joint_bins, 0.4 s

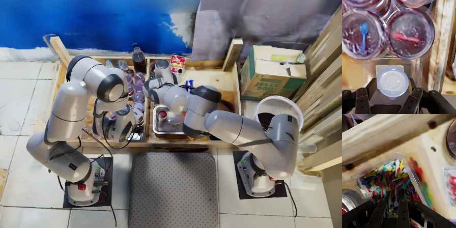R joints 72 76 -36 -81 58 137 -50, 502 19 30, 0 0 -100, 88 -48 0, 19. L joints -34 45 -8 -153 -18 199 -23, 248 214 48, 0 0 -100, 0 -100 0, 67. Camera -256 6 1489, 40 -1 -92, -5 -100 -1

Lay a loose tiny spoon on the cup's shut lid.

128 128 128 127 128 129 127 0 127 119 128 123 126 124 127 194
